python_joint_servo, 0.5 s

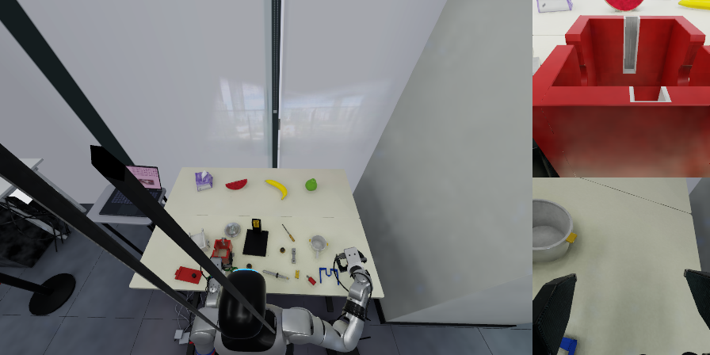R joints 3 -53 -36 6 20 28 43, 274 -400 101, 85 -1 -52, 14 -96 25, 82. L joints 10 7 5 -22 -5 14 -5, 300 175 36, 98 -3 -18, -3 -100 0, 74. Camera -76 -66 1005, 67 3 -74, 1 -100 -3
right.servo_j([0.058, -0.927, -0.620, 0.101, 0.345, 0.495, 0.758])
right.gripper.move(0.082)
left.servo_j([0.167, 0.122, 0.083, -0.387, -0.089, 0.250, -0.091])
left.gripper.move(0.074)

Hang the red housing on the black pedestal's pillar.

left.servo_j([0.160, 0.127, 0.091, -0.441, -0.097, 0.310, -0.090])
left.gripper.move(0.033)
